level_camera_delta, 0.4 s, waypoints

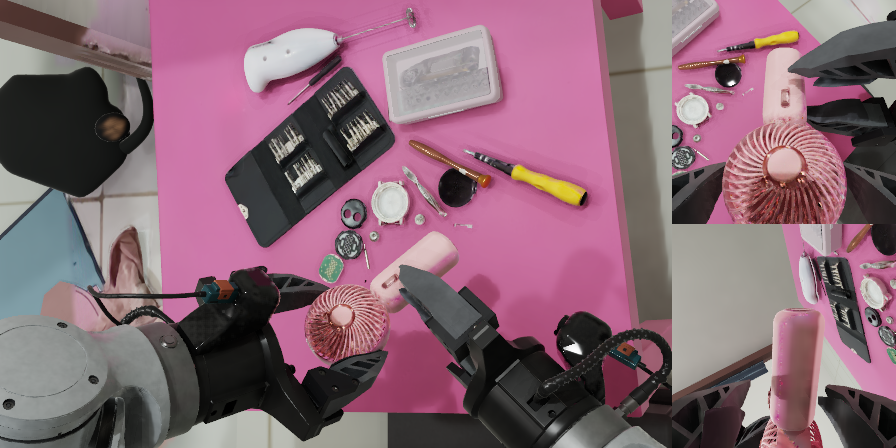R -240 545 -34, -77 16 62, -18 88 -44, 49. L -290 523 -59, 31 94 14, 76 -15 -64, 68. Camera 701, -50 87 4, 87 50 0

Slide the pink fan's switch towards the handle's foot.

R515494475499501499501 L500500500500500500459
